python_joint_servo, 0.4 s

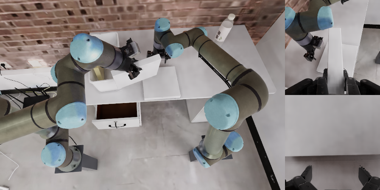R joints 112 -74 84 -103 -92 24, 523 -133 47, 5 0 -100, 3 100 0, 88. L joints 8 -102 84 -104 -72 -179, 285 5 337, 37 -46 -81, -92 -29 -26, 29. Camera -146 10 914, 45 -3 -89, -7 -100 -1
right.servo_j([1.947, -1.298, 1.464, -1.791, -1.602, 0.418])
right.gripper.move(0.088)
left.servo_j([0.139, -1.785, 1.467, -1.823, -1.254, -3.126])
left.gripper.move(0.029)

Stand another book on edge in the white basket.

left.servo_j([0.313, -1.647, 1.239, -1.627, -1.190, -3.484])
left.gripper.move(0.000)
